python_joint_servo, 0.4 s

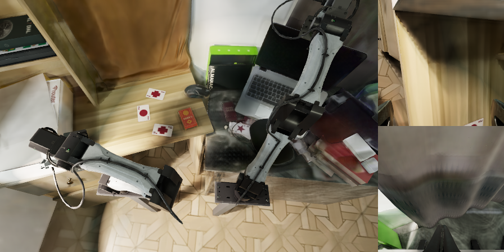R joints -22 122 143 -58 0 1, 518 -437 343, 74 -31 -60, -38 -92 0, 0. L joints 74 34 46 -72 15 -41, 83 356 167, 39 38 -84, 83 25 49, 81. Camera -153 -23 848, 46 2 -89, 6 -100 1
right.servo_j([-0.379, 2.123, 2.493, -1.017, 0.008, 0.011])
right.gripper.move(0.000)
left.servo_j([1.292, 0.592, 0.794, -1.261, 0.270, -0.707])
left.gripper.move(0.081)

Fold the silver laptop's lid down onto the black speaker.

right.servo_j([-0.388, 2.169, 2.533, -1.027, 0.020, 0.012])
left.servo_j([1.530, 0.597, 0.689, -1.195, 0.325, -0.843])
left.gripper.move(0.078)
